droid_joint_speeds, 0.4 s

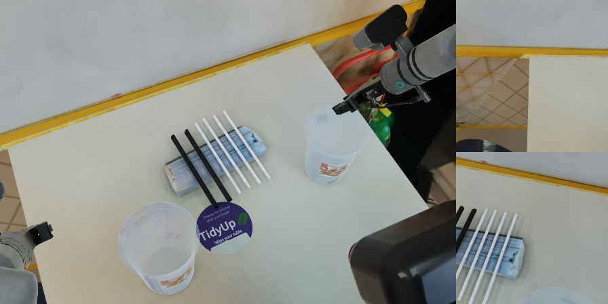R joints 54 51 -136 -93 -91 -51 -157, 449 -217 200, 42 23 -88, 36 -93 -8, 31. L joints -28 -16 132 110 86 32 145, 396 394 267, 57 2 -82, 3 -100 0, 19. Camera 7 233 973, 48 -22 -85, -41 -91 0

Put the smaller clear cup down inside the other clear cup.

[-0.12, -0.05, 0.07, 0.12, 0.19, 0.00, -0.32, 0.51, 0.00, 0.00, 0.00, 0.00, 0.00, 0.00, 0.00, 0.69]
